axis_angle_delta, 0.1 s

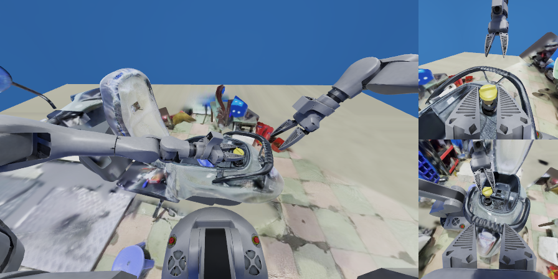R 462 -303 861, -4 51 -86, 100 4 -1, 78. L 441 -121 805, 28 -87 -40, -95 -30 0, 52. Base. Camera 55 25 1270, 72 0 -70, -1 -100 0

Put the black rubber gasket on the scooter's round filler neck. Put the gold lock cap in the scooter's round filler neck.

right position: 0.3 -0.3 0.5; rotation: -0.12 -0.90 0.42 0.6; gripper: 8.0
left position: -0.1 -0.4 -0.7; rotation: -0.53 -0.29 -0.79 0.2; gripper: 4.0
base: 0.0 0.0 0.0
